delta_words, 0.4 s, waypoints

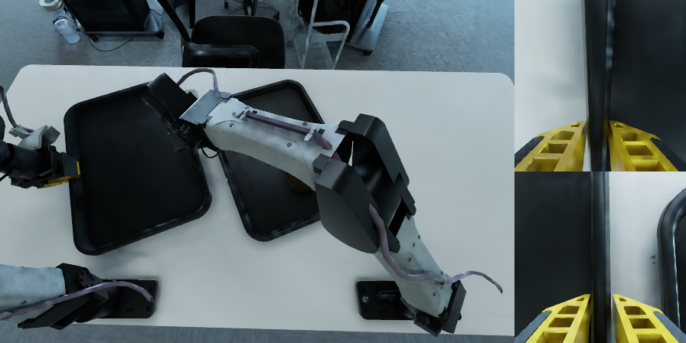R -169 490 305, -35 84 42, 91 21 35, 17. L -447 499 203, 18 98 12, 92 -21 34, 16. Camera 548, 0 92 39, 100 0 0

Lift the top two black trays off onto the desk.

R down 33 near 14 tipnear 3 ccw 1 tipright 1 close 17 L right 3 down 22 near 16 tipnear 3 close 16
